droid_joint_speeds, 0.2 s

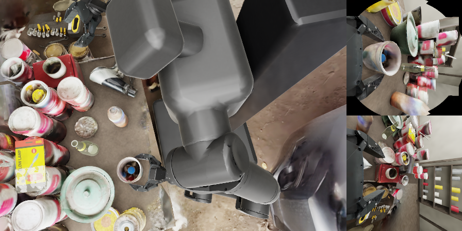R joints 26 -12 -32 -156 -3 70 41, 375 -335 431, 80 20 -57, 27 -96 3, 108. L joints 36 21 -16 -83 7 -31 1, 259 178 157, 89 -29 -34, -31 -95 0, 108. Camera 75 241 1175, -5 -26 -96, -98 17 0

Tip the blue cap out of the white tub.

[0.00, 0.00, 0.00, 0.00, 0.00, 0.00, 0.00, 0.00, -0.04, -0.01, -0.01, 0.01, 0.00, 0.03, 0.00, 0.00]
